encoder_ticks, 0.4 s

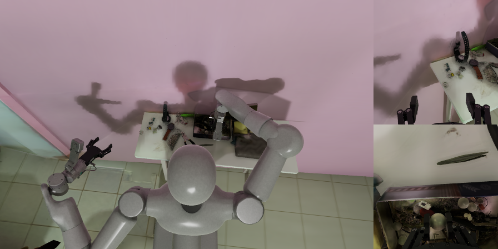R joints 122 24 -131 -80 20 -45 66, 455 -135 78, -3 0 -100, 6 100 0, 22. L joints 64 33 -90 -124 -64 36 -58, 260 420 234, 87 -38 -31, -39 -92 2, 71. Camera -168 20 1206, 50 1 -87, 5 -100 2
3437,2322,559,1133,2273,1541,2802,22,2772,2425,1018,639,1321,2461,1391,71

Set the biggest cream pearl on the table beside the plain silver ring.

3432,2272,564,1173,2409,1632,2834,11,2772,2425,1018,639,1321,2461,1391,71
